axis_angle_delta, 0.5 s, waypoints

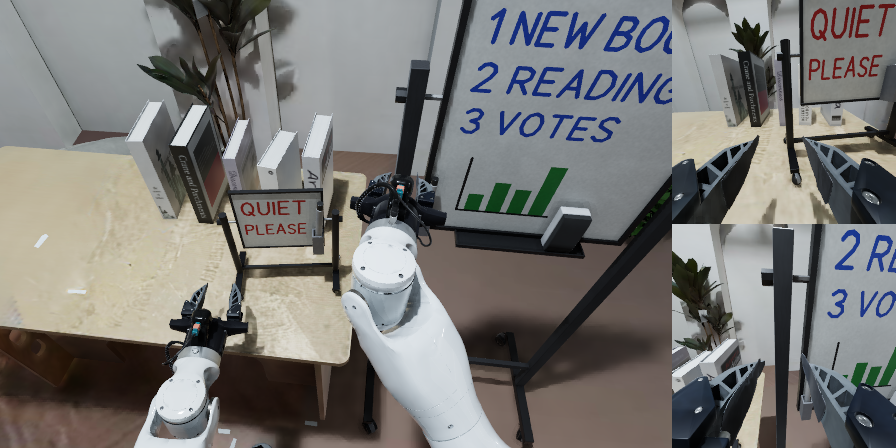R 610 -3 366, 98 -10 -16, -10 -100 0, 44. L 495 348 105, 98 13 -12, 12 -99 -7, 51. Camera 79 38 852, 64 9 -76, 14 -99 0

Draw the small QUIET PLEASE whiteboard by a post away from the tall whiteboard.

right position: -0.2 0.3 0.0; rotation: -0.30 0.19 0.93 0.5; gripper: 4.4
left position: 4.9 -19.3 -0.9; rotation: -0.50 0.56 -0.66 7.7; gripper: 5.1
